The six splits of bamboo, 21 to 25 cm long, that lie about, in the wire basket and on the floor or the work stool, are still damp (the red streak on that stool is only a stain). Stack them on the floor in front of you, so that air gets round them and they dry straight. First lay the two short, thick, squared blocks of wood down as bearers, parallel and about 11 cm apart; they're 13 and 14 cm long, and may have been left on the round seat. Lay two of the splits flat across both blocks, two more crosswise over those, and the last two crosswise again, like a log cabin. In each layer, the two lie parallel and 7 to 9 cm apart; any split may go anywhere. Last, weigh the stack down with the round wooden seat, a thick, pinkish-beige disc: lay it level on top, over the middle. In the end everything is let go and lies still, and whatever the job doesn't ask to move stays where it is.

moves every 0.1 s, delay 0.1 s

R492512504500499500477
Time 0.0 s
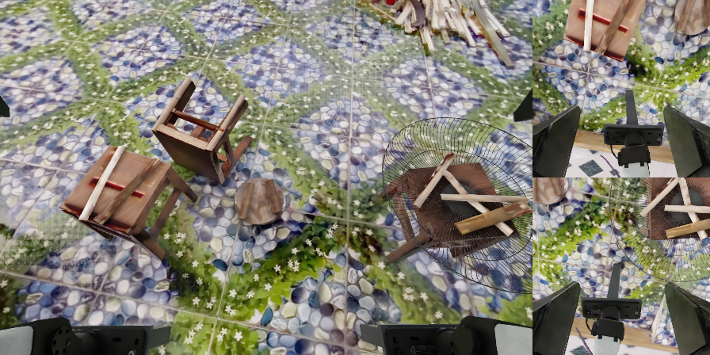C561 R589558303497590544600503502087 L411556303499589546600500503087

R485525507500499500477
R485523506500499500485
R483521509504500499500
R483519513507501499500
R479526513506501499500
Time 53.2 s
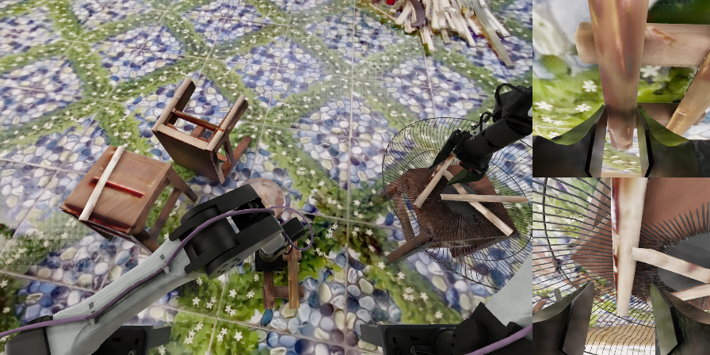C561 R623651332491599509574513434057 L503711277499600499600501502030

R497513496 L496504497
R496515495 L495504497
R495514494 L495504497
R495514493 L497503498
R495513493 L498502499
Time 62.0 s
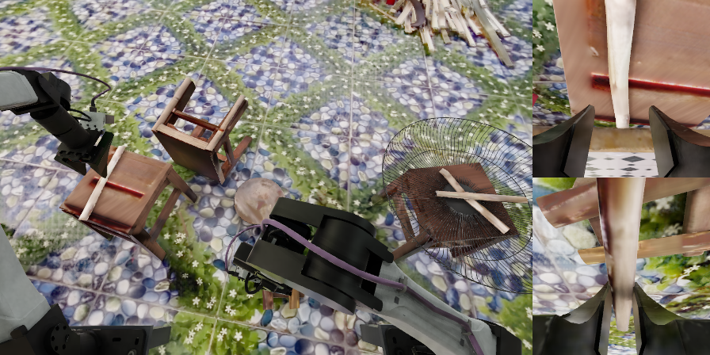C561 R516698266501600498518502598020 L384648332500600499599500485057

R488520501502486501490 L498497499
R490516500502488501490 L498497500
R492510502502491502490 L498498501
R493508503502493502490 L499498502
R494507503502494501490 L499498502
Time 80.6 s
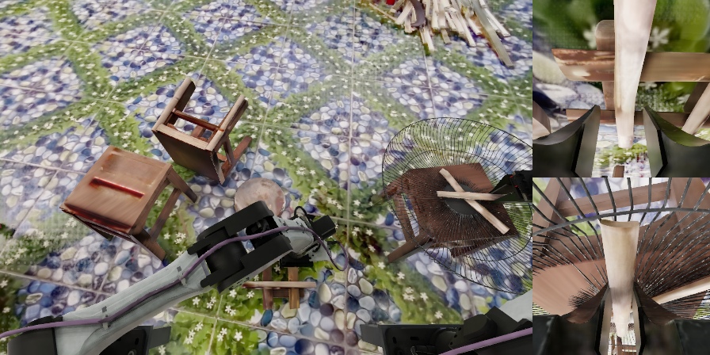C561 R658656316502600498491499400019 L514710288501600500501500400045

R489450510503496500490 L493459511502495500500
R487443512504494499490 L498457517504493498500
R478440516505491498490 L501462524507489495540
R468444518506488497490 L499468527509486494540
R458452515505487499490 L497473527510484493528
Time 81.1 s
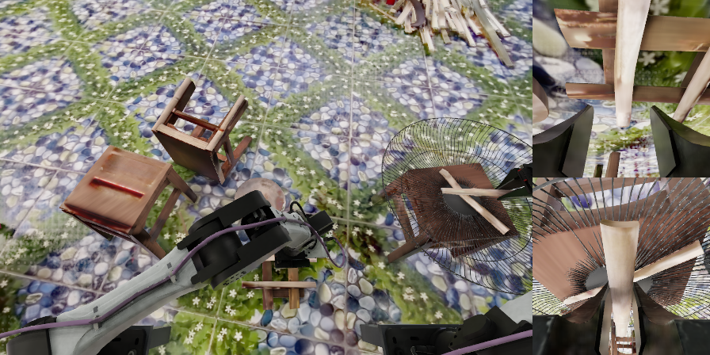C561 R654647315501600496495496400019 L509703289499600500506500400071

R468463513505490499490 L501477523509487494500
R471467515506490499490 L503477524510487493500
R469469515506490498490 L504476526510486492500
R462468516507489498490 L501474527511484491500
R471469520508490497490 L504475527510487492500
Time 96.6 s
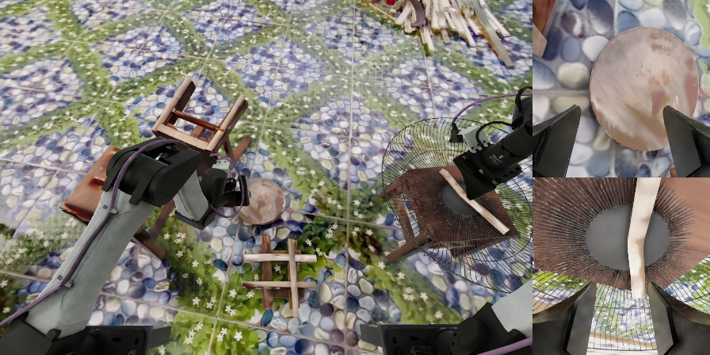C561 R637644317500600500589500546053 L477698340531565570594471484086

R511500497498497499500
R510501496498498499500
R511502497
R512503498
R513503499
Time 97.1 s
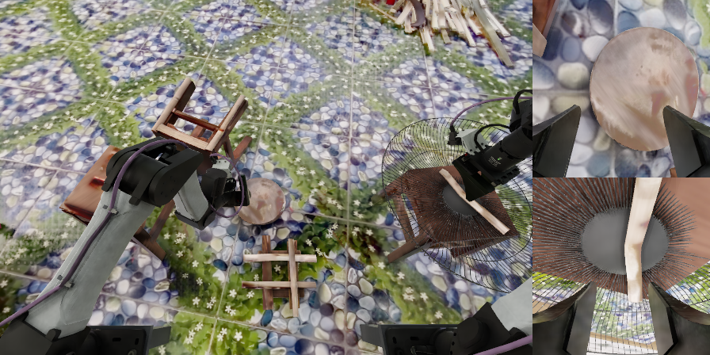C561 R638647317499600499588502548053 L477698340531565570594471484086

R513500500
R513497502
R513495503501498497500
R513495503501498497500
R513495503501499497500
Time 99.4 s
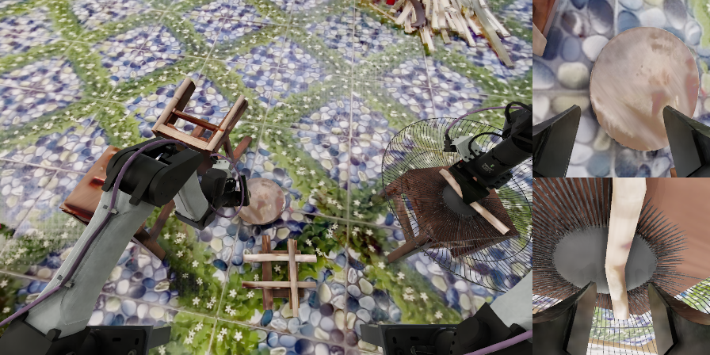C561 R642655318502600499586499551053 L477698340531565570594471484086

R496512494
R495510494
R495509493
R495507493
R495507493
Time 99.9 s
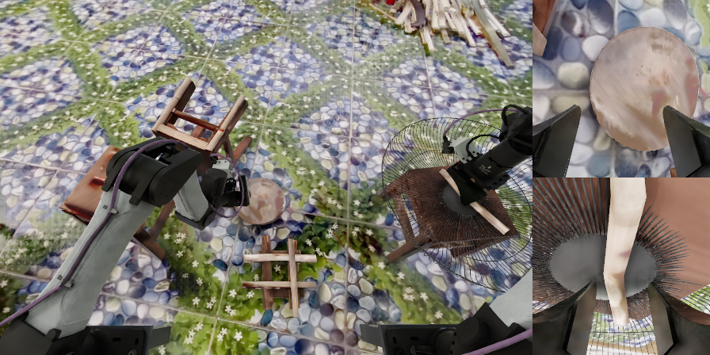C561 R642657318502600500586499551053 L477698340531565570594471484086

R495506493
R495506493
R496505494
R497504496
R496503495
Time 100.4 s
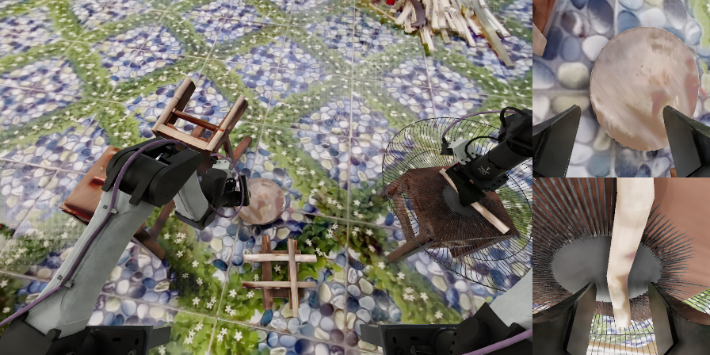C561 R642658318502600500586498552053 L477698340531565570594471484086

R496503495
R496503495498499502460
R496503495498499502460
R495503494498500502472
R494503495498500503494
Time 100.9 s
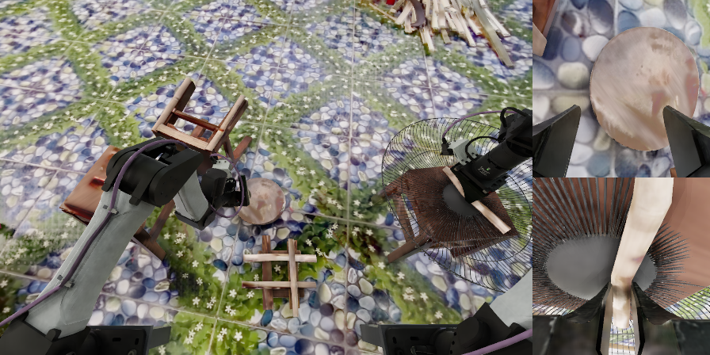C561 R643658318503600500585497552018 L477698340531565570594471484086

R494503495498500503494
R494503495498500503494
R497496498498500503483
R500489502498500503490
R500479502498500503490
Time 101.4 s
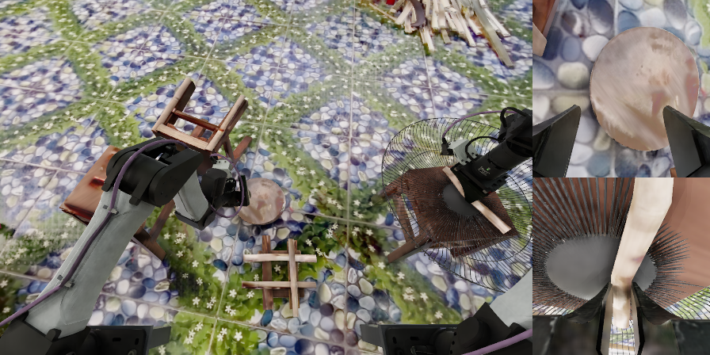C561 R643658318503600499585498552018 L477698340531565570594471484086

R500470503
R492453502501501501490
R483438501502502500490
R473434500504503499490
R464439498504505499490
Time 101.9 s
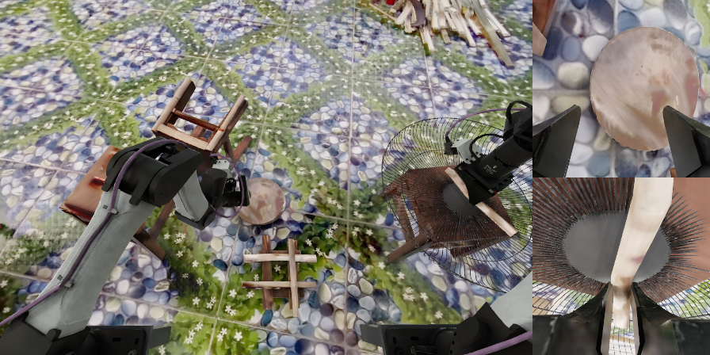C561 R641651315500600495586502551018 L477698340531565570594471484086

R456452496503505500490
R464468496502504501490
R464473495502505501490
R464472495503506500490
R457470495504506499490
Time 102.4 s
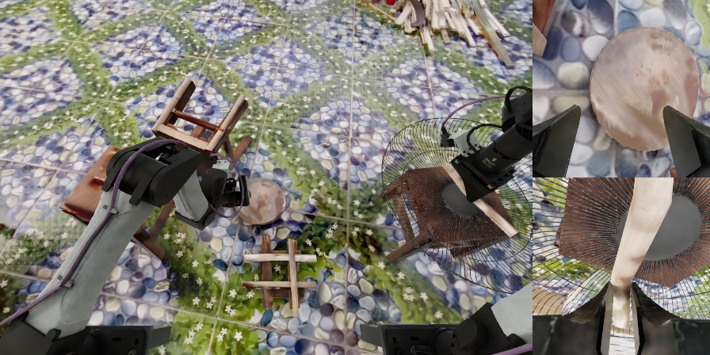C561 R627641311500600494587503549018 L477698340531565570594471484086

R466471501505505499490
R466473502506506499490
R465475500506507499490
R458476495505507499490
R466477502506505499490
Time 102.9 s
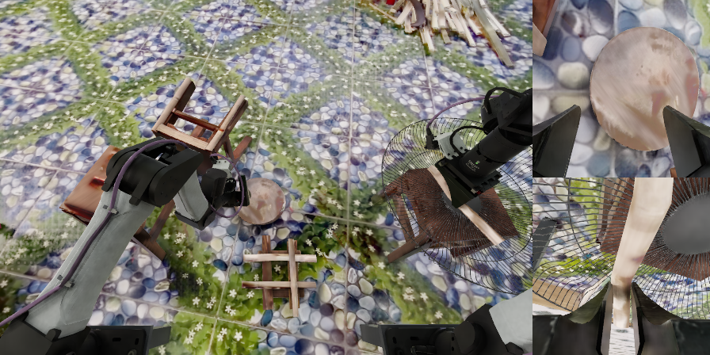C561 R613636305500600493589504545018 L477698340531565570594471484086

R466478503507506499490
R464479501507507499490
R457479497506507499490
R465480503507506499490
R466483503508507499490
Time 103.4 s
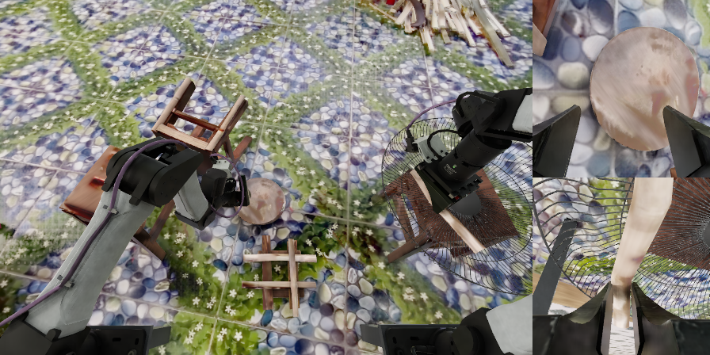C561 R599633301500600492590503543018 L477698340531565570594471484086

R463486500507508500490
R456487497507507500490
R464486503507506500490
R464490504508507500490
R462494503508508501490
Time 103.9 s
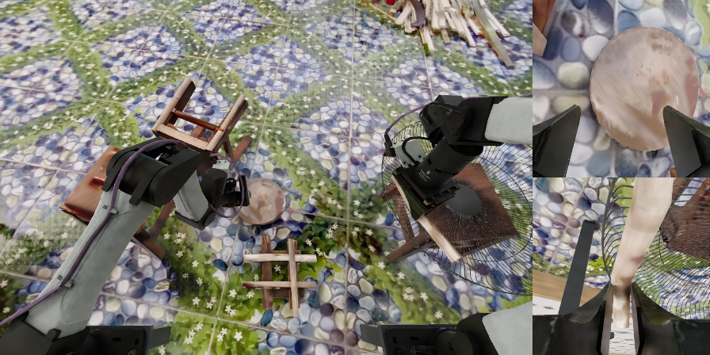C561 R585632297501600492592502540018 L477698340531565570594471484086

R455497499508508501490
R464494503508507501490
R464497505509508501490
R463501505509508502490
R456506502508507502490
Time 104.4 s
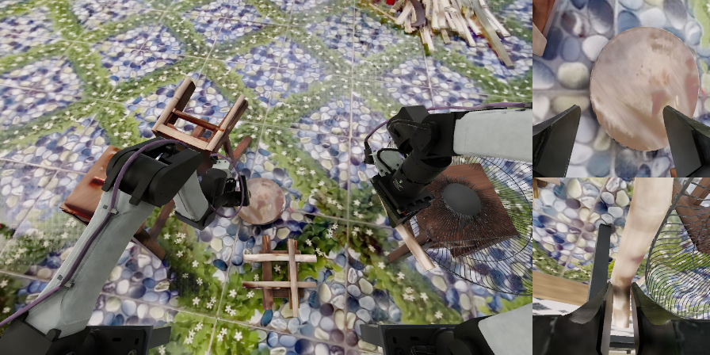C561 R573635293503600492594500535018 L477698340531565570594471484086

R464503505508507502490
R464507506508508503490
R464514504507508503490
R459520500505507502490
R465516501504506502490
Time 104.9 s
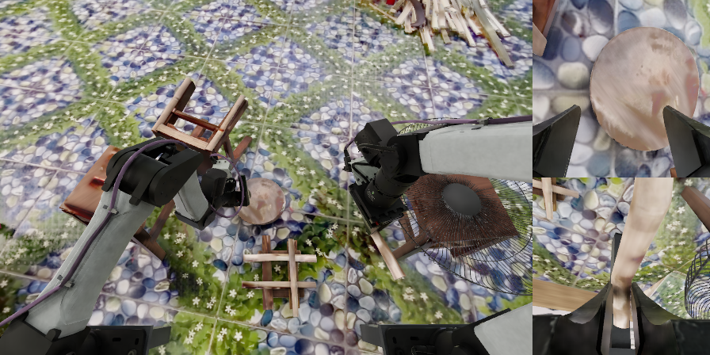C561 R560640289503600495595499532018 L477698340531565570594471484086

R466517504505507503490
R465520504506508503490
R460525501505508503490
R466519502505507503490
R465519504505507504490
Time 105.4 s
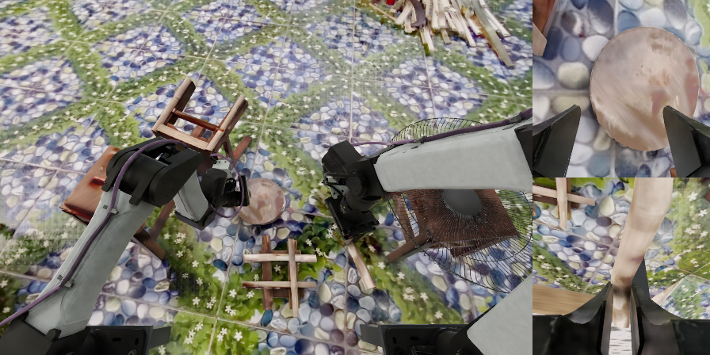C561 R550650286504600495596497528018 L477698340531565570594471484086

R463520505506507504490
R458526501505507504490
R463519503505506504490
R461518507506507505490
R457518510506507506490
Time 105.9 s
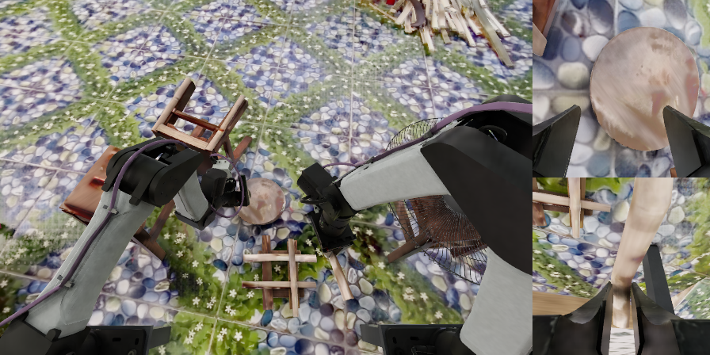C561 R541661281505600494597496524018 L477698340531565570594471484086

R451523508506507505490
R456517509506506506490
R456517508506506506490
R455518508506507506490
R450524506505507506490
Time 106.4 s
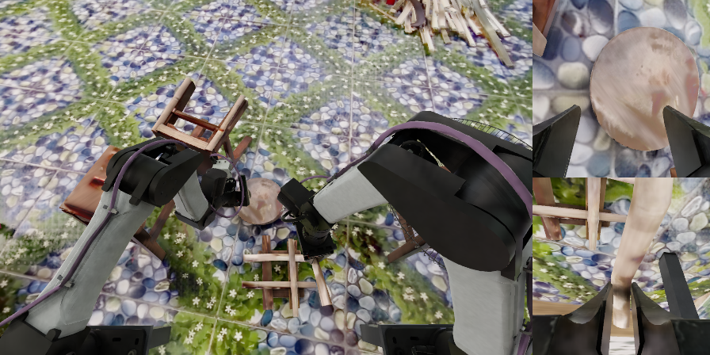C561 R532670279505600496598496519018 L477698340531565570594471484086

R456518506505506505490
R457518506505506505490
R455520506505507506490
R451526504504507506490
R459519503504505505490
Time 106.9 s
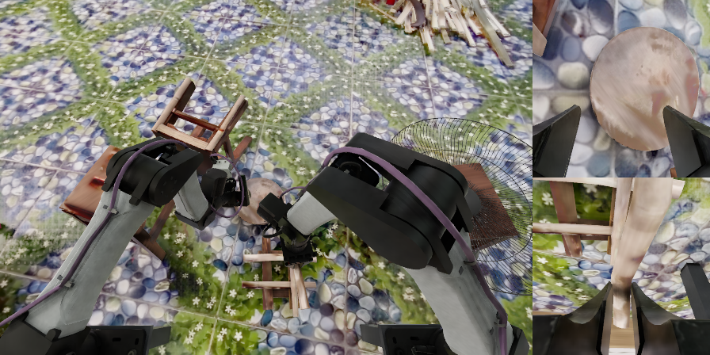C561 R521681276505600497599496515018 L477698340531565570594471484086

R460520503503506505490
R459522503503506505490
R455529503503506505490
R462522501503505505490
R466521501503505505490
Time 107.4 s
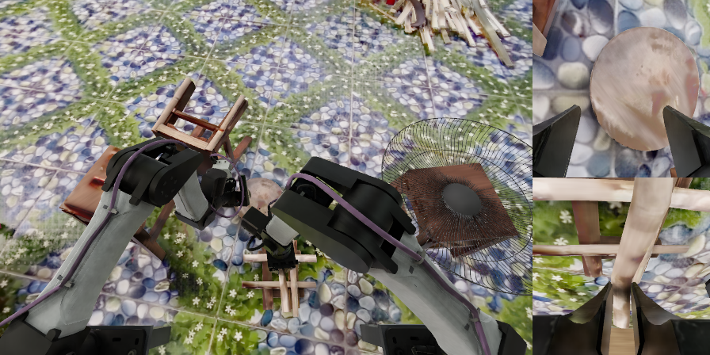C561 R512693274505600498599496511018 L477698340531565570594471484086

R469519503503505505490
R469521505503505505490
R471519504503504505490
R473514504503504505490
R475508505503503505490
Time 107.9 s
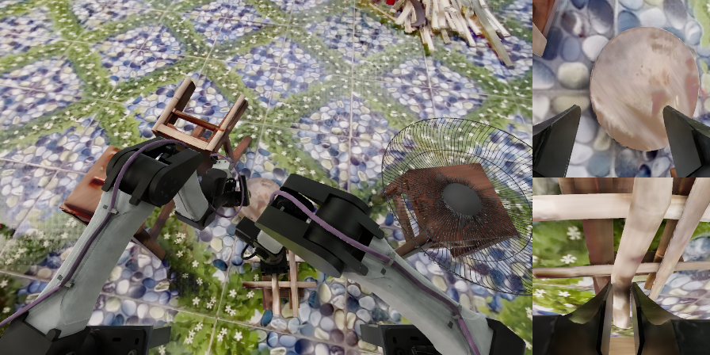C561 R508703273505600498600495507018 L477698340531565570594471484086

R476506506502502505490
R478505506502502505490
R479506505502502505490
R481506504502501504490
R481506505502501504490
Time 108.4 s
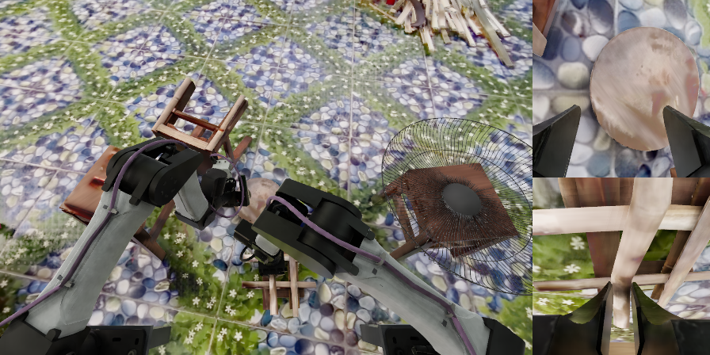C561 R507707273504600498600496505018 L477698340531565570594471484086

R479506506502501505490
R480503505502501505490
R480501505502501505490
R480498505502501505490
R480498505502501505490
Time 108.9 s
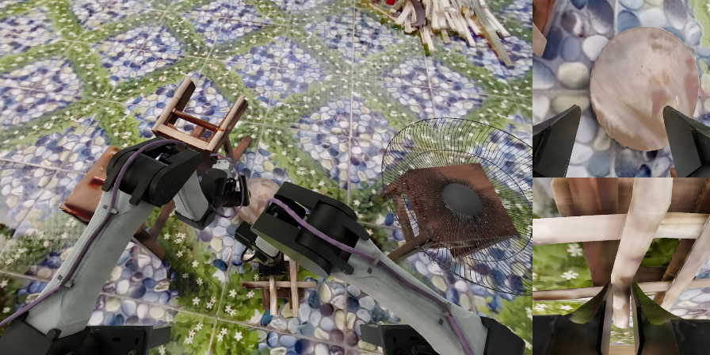C561 R507709273504600498600496504018 L477698340531565570594471484086

R480497505502501505490
R480497505502501504490
R483498504502500504490
R488498503501500503490
R496499500
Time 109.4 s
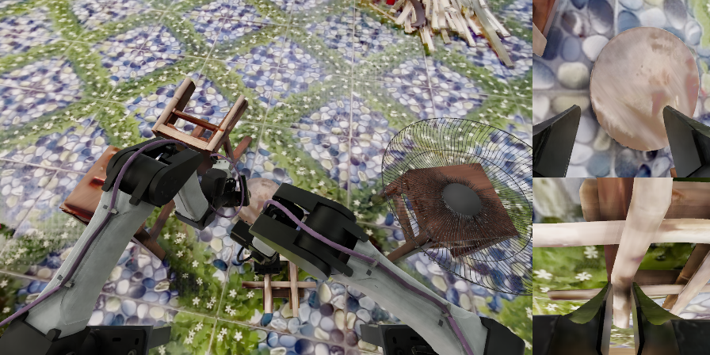C561 R502709274501600500600499504018 L477698340531565570594471484086

hold
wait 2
R500503502500498500490 L501506500
R500506503500497500490 L501513500
R500506503500497500490 L502521501
R503505501500497499490 L503525501
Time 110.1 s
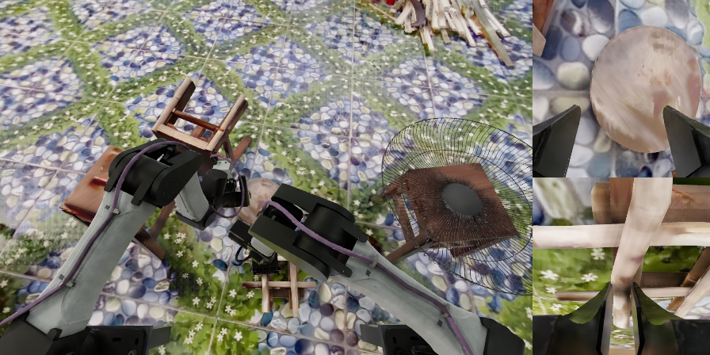C561 R501710275499600500600501504018 L477700340531565570595471484086

R505503499500497499490 L503517501
R504502500 L503514502
R504502500 L504511503
R504502500 L505512504
R504502500 L504508501
